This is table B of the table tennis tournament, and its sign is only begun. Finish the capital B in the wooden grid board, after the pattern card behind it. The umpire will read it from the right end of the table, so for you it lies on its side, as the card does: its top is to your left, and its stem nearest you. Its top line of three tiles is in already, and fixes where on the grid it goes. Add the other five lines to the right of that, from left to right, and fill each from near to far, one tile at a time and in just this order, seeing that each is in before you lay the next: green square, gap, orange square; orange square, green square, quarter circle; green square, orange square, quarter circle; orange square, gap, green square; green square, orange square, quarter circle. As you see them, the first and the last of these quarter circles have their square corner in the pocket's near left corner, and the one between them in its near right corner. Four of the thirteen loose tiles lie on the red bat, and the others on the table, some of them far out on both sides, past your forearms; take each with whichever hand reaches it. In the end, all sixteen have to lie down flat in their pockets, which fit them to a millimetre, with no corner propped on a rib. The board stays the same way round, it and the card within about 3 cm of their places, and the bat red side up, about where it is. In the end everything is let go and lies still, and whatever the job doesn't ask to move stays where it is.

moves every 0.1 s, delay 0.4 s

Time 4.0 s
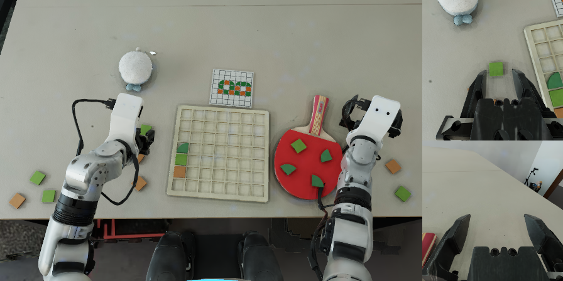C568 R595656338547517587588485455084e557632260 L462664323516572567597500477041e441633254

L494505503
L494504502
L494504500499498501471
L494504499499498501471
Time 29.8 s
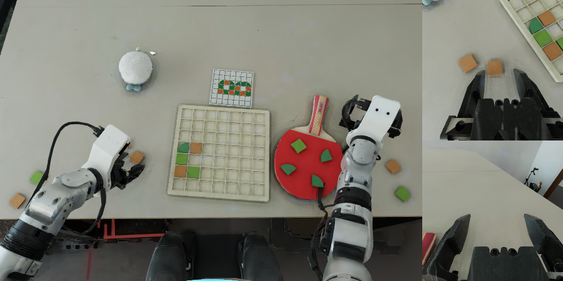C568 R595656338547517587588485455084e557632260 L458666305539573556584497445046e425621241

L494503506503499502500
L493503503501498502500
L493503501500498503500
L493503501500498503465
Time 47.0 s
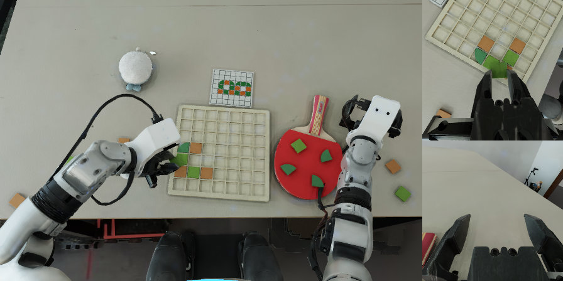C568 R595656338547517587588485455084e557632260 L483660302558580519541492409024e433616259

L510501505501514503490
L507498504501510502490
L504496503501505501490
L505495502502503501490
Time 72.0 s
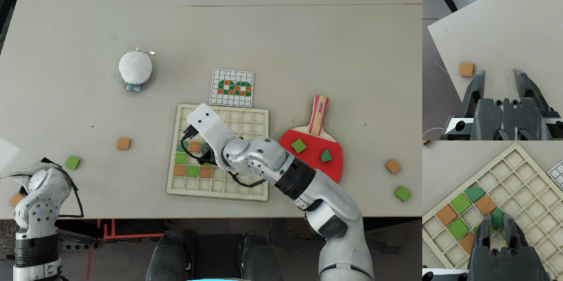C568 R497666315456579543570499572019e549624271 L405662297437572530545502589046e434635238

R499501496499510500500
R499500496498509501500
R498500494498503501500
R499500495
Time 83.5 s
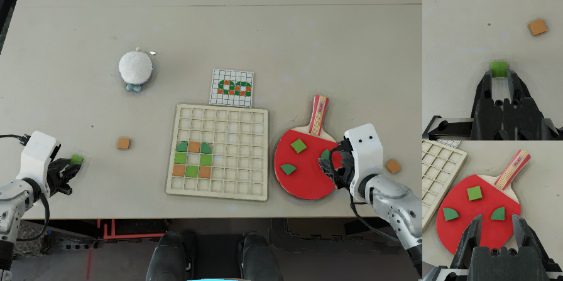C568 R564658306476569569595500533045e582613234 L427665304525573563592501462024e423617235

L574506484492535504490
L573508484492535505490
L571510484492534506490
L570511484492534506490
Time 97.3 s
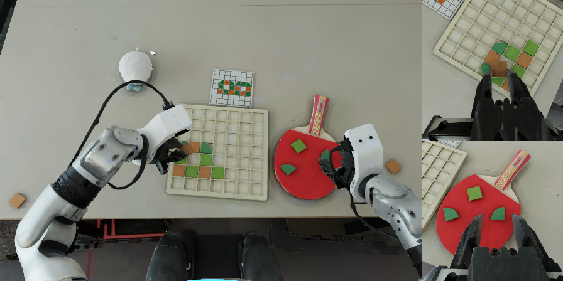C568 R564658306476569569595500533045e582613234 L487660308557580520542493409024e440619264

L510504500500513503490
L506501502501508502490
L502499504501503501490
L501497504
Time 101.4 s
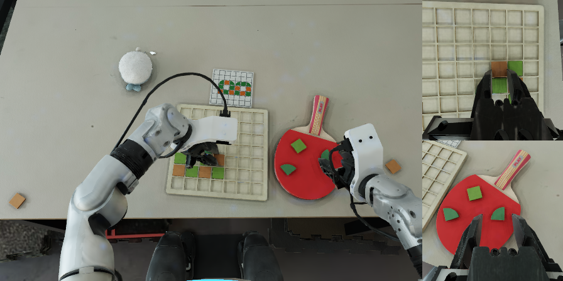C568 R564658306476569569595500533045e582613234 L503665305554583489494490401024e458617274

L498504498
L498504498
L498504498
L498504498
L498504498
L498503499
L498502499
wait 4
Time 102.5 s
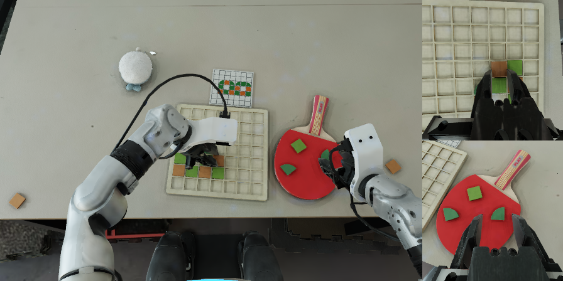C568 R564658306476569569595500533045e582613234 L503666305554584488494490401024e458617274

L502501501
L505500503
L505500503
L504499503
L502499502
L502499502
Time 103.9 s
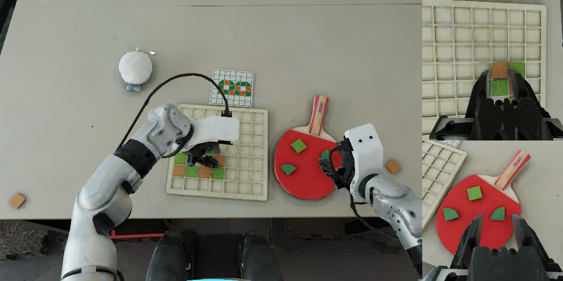C568 R564658306476569569595500533045e582613234 L504666306554583488495489401033e460617274

hold
hold
hold
hold
R500503500500501500493 L492496498500494500500
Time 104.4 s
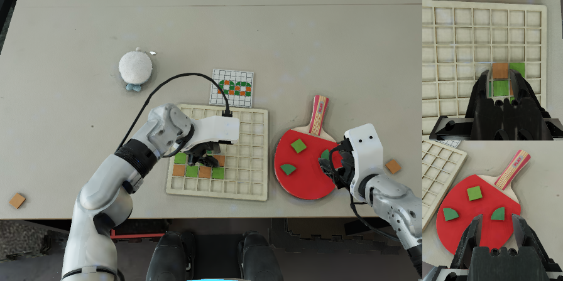C568 R564658306476569569595500533045e582613234 L504666306554584488494490401033e459617274

R500507500500502500493 L484491497500488499500
R501511501500503500495 L471489493500478497514
R502514501500503500500 L466487489500471495514
R502513501 L456488487501465495508
R501512501 L455486487502462495500
R500509501 L452487489504461495500
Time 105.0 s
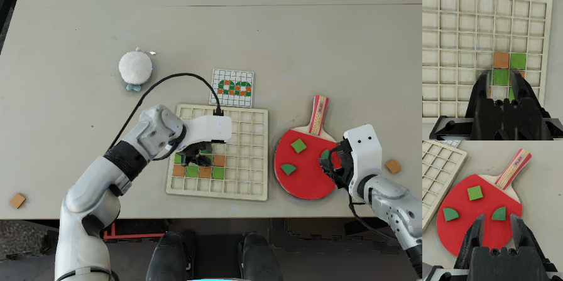C568 R563659306477569569595501532039e582614234 L498665306553585495504491400035e453617272

R499507501 L450486491505460496500
R499504501 L447486493506460497500
R498503501 L446486494506460497500
R498503500499500500473 L443486494507460498500
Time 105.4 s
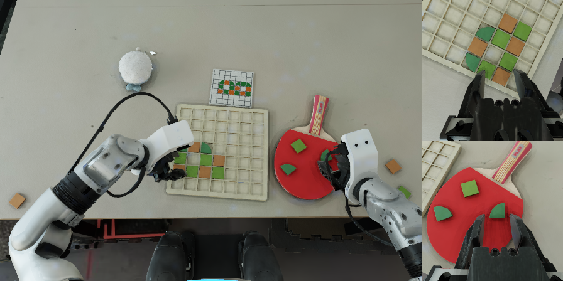C568 R564664306479569569596500529038e581617234 L482664301552584518545491411046e435620259

R498503500499500501473 L442487494507459499500
R500503499499501500484 L440488494507459500500e501515459
R500503499499501500488 L439489494506459500500e506516464
R500503499499501500488 L437492491505459502500
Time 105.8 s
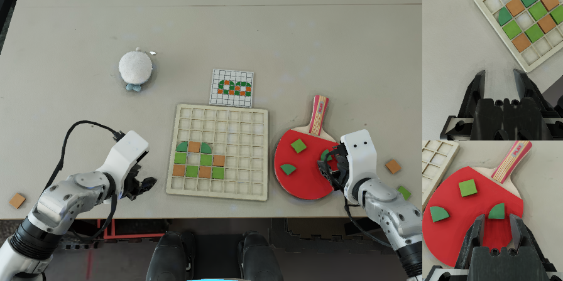C568 R564665306478568570596500530033e581618234 L464664296538582544581493442046e427624241

R500503499499501500488 L436494488504459503500
R493495500499502500490 L437497486504459503500
R487486501498503500490 L437497486503458503500
R464480503496506501490 L436499484502458503500
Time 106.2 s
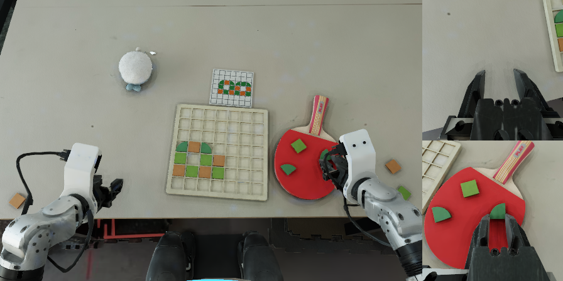C568 R564665307478568569595500530023e580618234 L444662294511578561599495488046e428629228

R446477506495508501490 L436501482501458503500
R429486504492510502490 L439502482501460503500
R424495500490511501490 L442503483500462504500
R421505498489511501490 L451503484499469504500
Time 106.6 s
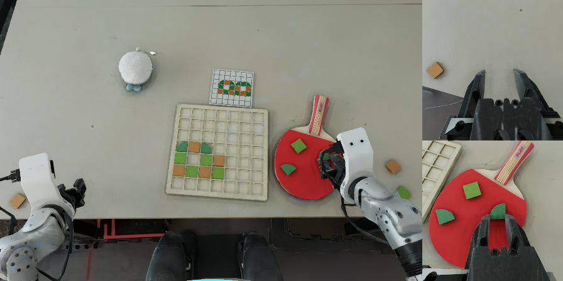C568 R562662307481570569597500526023e580619236 L424661291477575562593498536046e432634222

R422509499489511500490 L460503485498475504500
R428514501490512500490 L474503487498484503500
R433516502491512499490 L483503489498490502500
R450518502493509498490 L490501492498495502500
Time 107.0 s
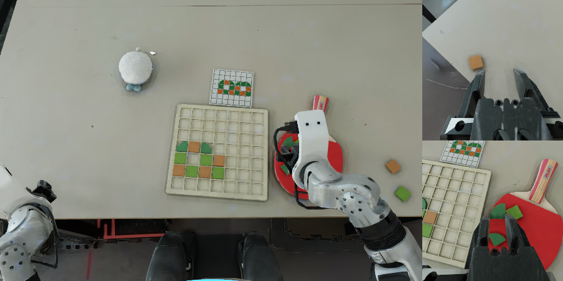C568 R537655311489572568599504513023e570627249 L405661287451573547568498574046e435637224

R462517503496507498490 L494500494499497502500
R479513503499504498490 L496499495
R484507502 L496499494
R490501501 L496499495
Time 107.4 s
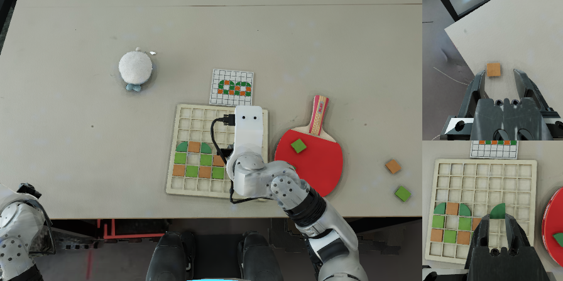C568 R511659311495580560600507498023e550634261 L398662285442573537553499585046e435638227

R490497500 L496499495
R491496500501497500490 L496499494
R491496500501497500490 L497499494
R491496500501497500490 L497499494
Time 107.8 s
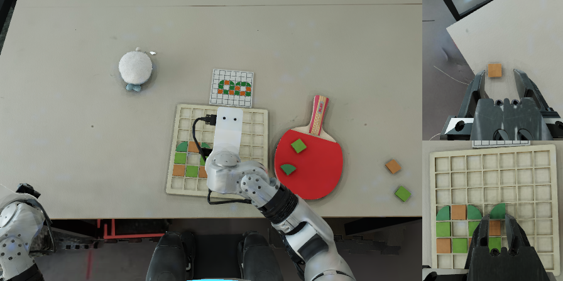C568 R506664312502582557599504490023e542635263 L397662285442573536552499586046e435638227

R491496500502497500490 L497499495
R491495500502497500490 L497499495
R491495499502497500490 L497499495
R491495499502497500490 L497499495
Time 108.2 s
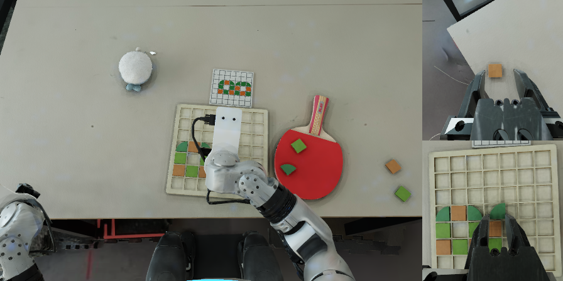C568 R506665312503582557599504490023e542635263 L397662285441572536552499586046e435638227

R491495500502497501490 L497499495
R491495500502496501490 L497499495
R491495499502497501490 L497499496
R491495499502497500490 L498499497
R491496499501497500490 L498499498
R492496500501497500490 L498499499
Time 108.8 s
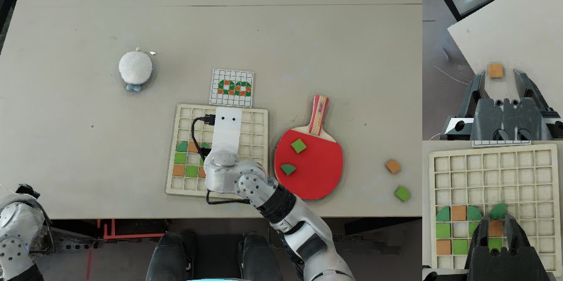C568 R506665312503582557599504490023e541635263 L397662285441572536552500586046e435638227

R491496499501497500490 L499499499
R491496499502497501490 L499499499
R491495500502497501490 L499499499
R491495499502496501490
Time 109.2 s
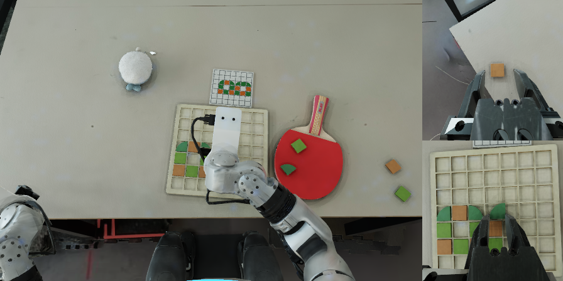C568 R506665312503582557599504490023e541635263 L397662284441572535552500586046e435638226

R492496499501497500490
R488498498501497500490
R485501497
R486501498502497500490
R489501499502497500490
R491503499502497500490
R492506498
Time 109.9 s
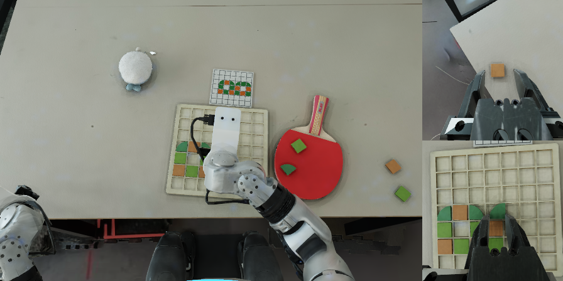C568 R505665312502582557599504490023e541635263 L397662284440572535551501586046e435638226

R492502498502497500490
R492499498501497500490
R492499497
R492499497
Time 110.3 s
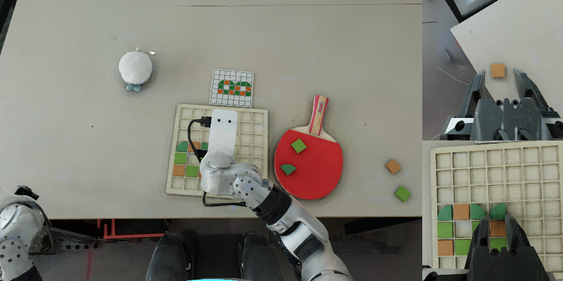C568 R504666312503582558599504490023e540636262 L396662284440572535551501586046e435638226

R492499498
R492499498
R493499498
R493499498
R493499498
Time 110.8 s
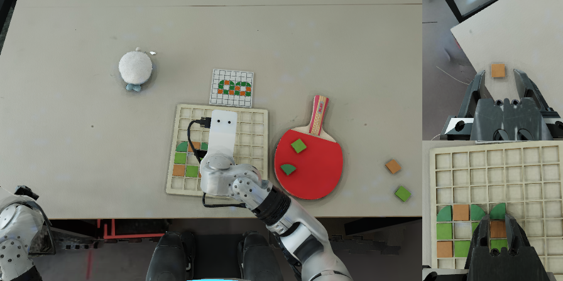C568 R504667312503581558599504489023e540636262 L396662284440572535551501586046e435638226

R493499498
R493499498
R494499499
R495499499
R496499499
R497499499
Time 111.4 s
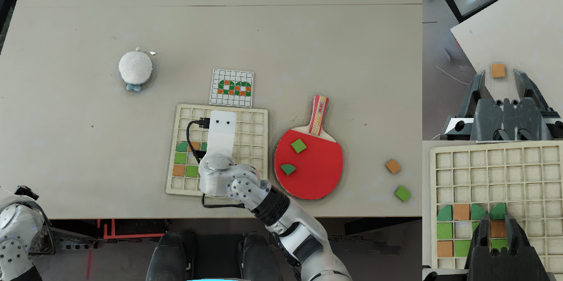C568 R504667312504581559599503490023e540636262 L396662284440572535551501586046e435638226

R497499499
R497499500
R497499500
R497499499
R497499499
R497499500
R497499500
R497499500
R500499501
R503499502500498501490
R503498502
R502498502
R503499501
R502499501
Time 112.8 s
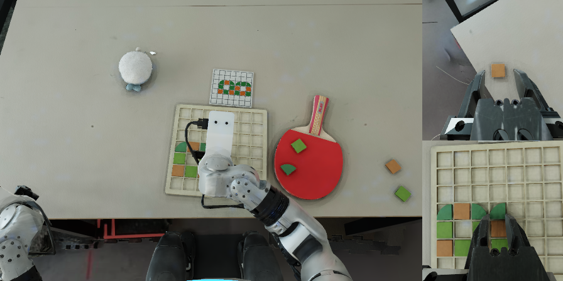C568 R503667312503581559600503491023e540636262 L396662284440572535551501586046e435638226

R502499501
R502499501
R502499501
R502499501
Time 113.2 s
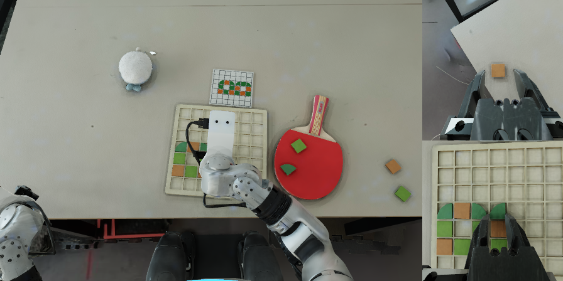C568 R503667312501581558600504493023e540636262 L396662284440572535551501586046e435638226

R502499501
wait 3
R502500500
R503500500
R503500500
R503500500
hold
hold
R500500500500501500514
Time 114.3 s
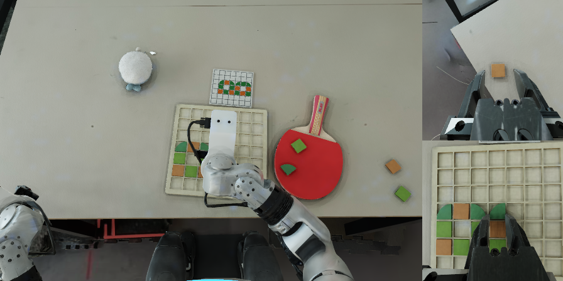C568 R504666312501581559600504493023e541636262 L396662284440572535551501586046e435638226

R500500500500501500510
R500500500500501500506
hold
hold
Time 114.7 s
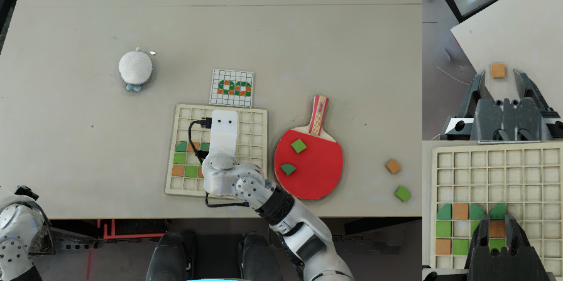C568 R504666312500581559600505493025e541636262 L396662284440572535551501586046e435638226

hold
hold
hold
hold
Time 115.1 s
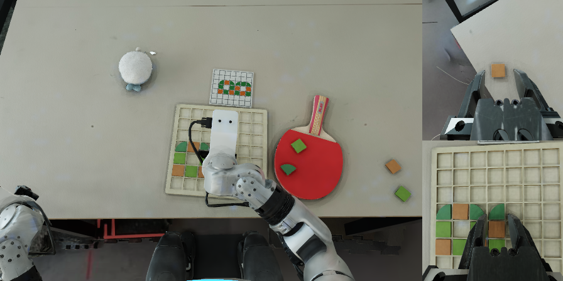C568 R505666312500581559600505493033e542635262 L396662284440572535551501586046e435638226

hold
R506491500501497499500 L500504500500500500493
R511481500501495499500 L499507500500501500493
R529474500504485499514 L499512500499501500495
R544473500506477499514 L501516500
R560479500508470499509 L501516500
R559485497508465501500 L502515499
R561491498509466501500 L501512499
R561493501510467501500 L502510500
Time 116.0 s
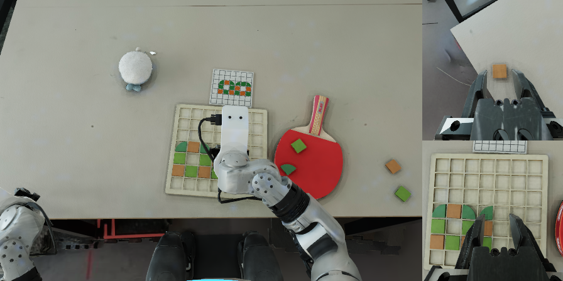C568 R513661313498580560600502500041e549633262 L396664284440571535552502585039e435638226

R549495504509474501500 L502508500
R541495506508479501500 L502507500
R525498504505487501500 L502505500500500499472
R520499503504493499500 L502504500500500499472
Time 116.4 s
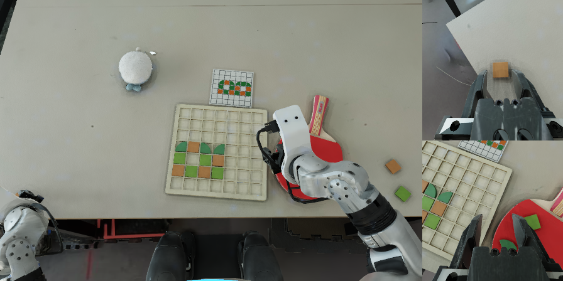C568 R536659312474575561593502537047e572622252 L396668283440572535552502585039e436638225

R511498502502497499500 L502504500500500499484
R509498502 L502504500500500499489
R507498502 L502504499499500499489
R506496502 L502504499499500499489
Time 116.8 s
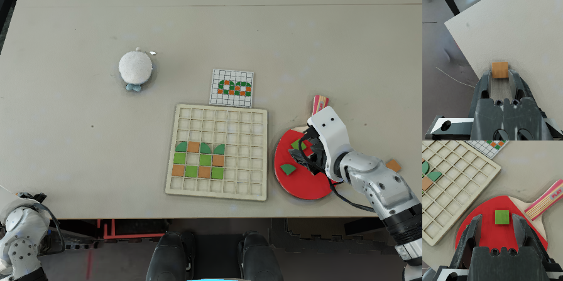C568 R548658313458570558582501558047e579615246 L395668284440571535552502585026e436639225

R506496502 L510497500499506499490
R505496503 L518491502499511498490
R505496503 L536486506500522497490
R505496502 L547484509500530496490
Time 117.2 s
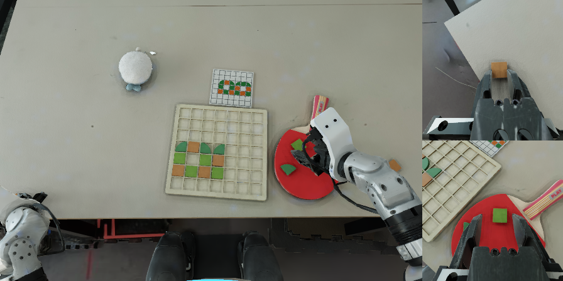C568 R549659312457570557580501560047e579615246 L395668284440571536552501585024e436639225

R505496502 L559486510500537495490
R505496503 L565488511499540495490
R505496502 L568492510499542494490
R505496502 L569496509497543495490
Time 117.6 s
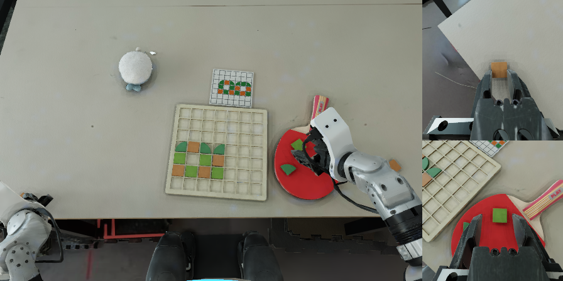C568 R549659312457570557580501560047e579615246 L402666284446572543565503576024e435637222

R505496503 L569499507496542495490
R505496503 L568500506496542496490
R505496502 L567501505496542496490
R505496502 L565502504495541498490
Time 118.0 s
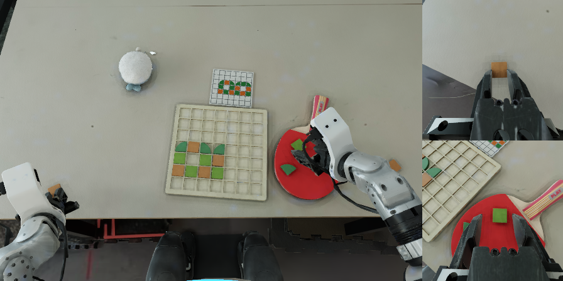C568 R549659312457570557580501560047e579615246 L422661287474574561592501539024e432633219

R505496503 L565503503494541499490
R505496502 L564505501494541499490
R506496502 L562507499493540500490
R505496502 L561509499493540501490
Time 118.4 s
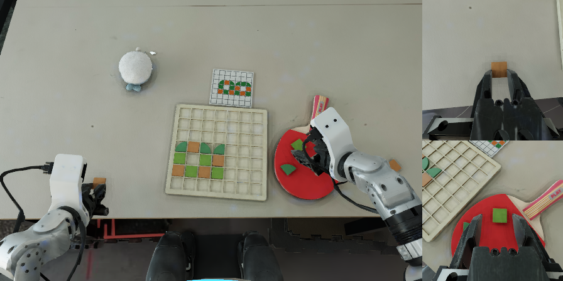C568 R549659312457569557580501560047e579615246 L444659290509577563599497488024e428629224

R505496502 L560510500493540502490
R505496502 L559512499493540503490
R505496502 L559512499493540503490
R506496502 L558512500493540504490
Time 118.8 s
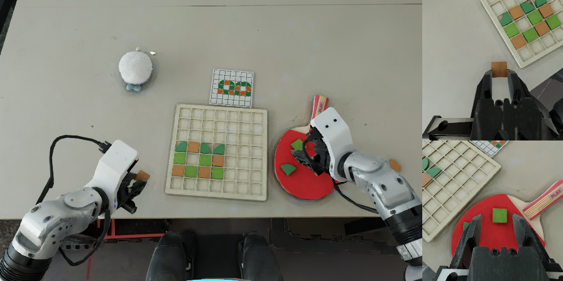C568 R549659312457569557580501560047e579615246 L467658293539579548581496442024e427625238

R504497502 L553512501495538504490
R503498501 L549512502496536504490
R503499501 L538510503498528504490
R503499501 L530507505499522503490
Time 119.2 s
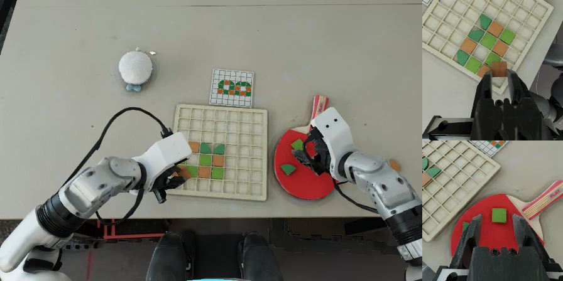C568 R549659313457569558580500560047e579615246 L488659294555581520543493410024e434621257

R503499501 L517504505500513502490
R503499501 L512501506501509501490
R503499501 L506498505501504501490
R502499501 L505496504
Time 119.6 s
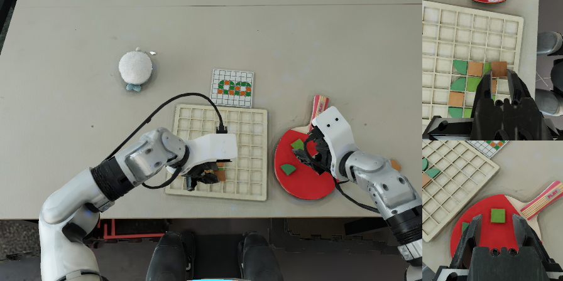C568 R550658313457569558580500559047e579615245 L504662295555583493505489401024e448617270

L503495504
L504494503
L504494504
L504494504
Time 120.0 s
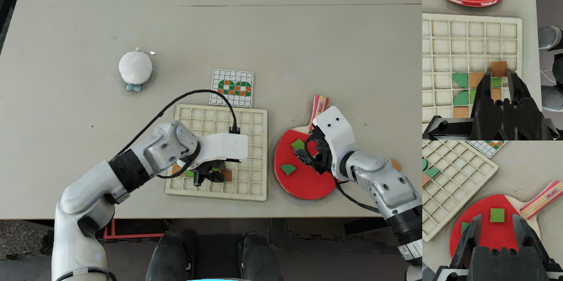C568 R550658313458569558581500559047e579615245 L507664296553584487495488401024e453617272

L505494504
L504494504
L504494504
L504494504
L504494504
L504494504
L504494504
L507497505
L509501507502501499490
L508502507
L505502506
L504503504
L504505502
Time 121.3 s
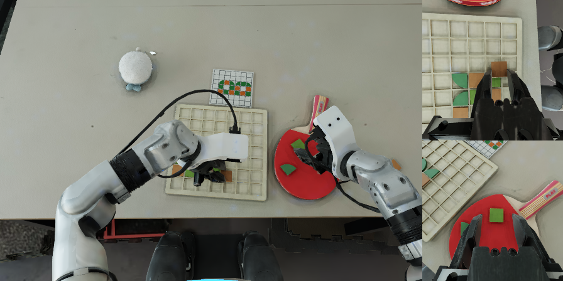C568 R550658313458569558581500559047e579615245 L507664296553584487495487401024e454617272

L504501502
L504499502
L504499502
L503499501
